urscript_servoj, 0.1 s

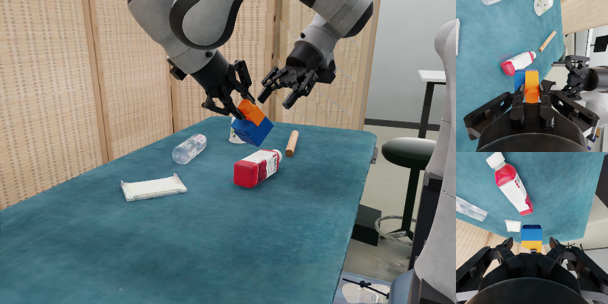R joints 37 -10 -8 -153 95 157 13, 418 5 210, 31 63 -71, -89 45 0, 85. L joints 20 10 -22 -126 -39 109 1, 454 93 211, -32 -63 -71, -31 -64 71, 30. Camera 88 838 372, 45 -84 -31, -88 -48 0
servoj([0.6426, -0.1729, -0.1415, -2.6628, 1.6501, 2.7461, 0.2351]) # right
rq_move(0) # right
servoj([0.3469, 0.1680, -0.3923, -2.2048, -0.6780, 1.9025, 0.0107]) # left
rq_move(165) # left

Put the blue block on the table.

servoj([0.6537, -0.0873, -0.1313, -2.6102, 1.7432, 2.7443, 0.1590]) # right
rq_move(254) # left
